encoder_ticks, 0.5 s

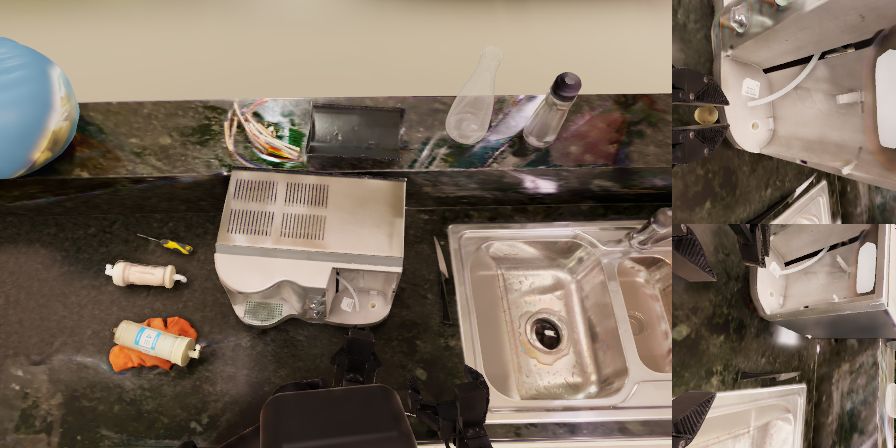R joints 58 -11 -3 -143 -8 23 2, 268 -223 131, 80 13 -58, 14 -99 -1, 103. L joints -7 16 -61 -110 44 29 63, 354 -73 85, 75 -14 -65, -19 -98 0, 19. Camera 37 -3 1291, 44 -2 -90, -2 -100 1
2711,1920,2014,426,1959,2309,2075,103,1970,2232,1352,792,2543,2373,2770,19

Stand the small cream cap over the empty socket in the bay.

2711,1920,2014,426,1959,2309,2075,103,1919,2158,1366,889,2542,2375,2750,7
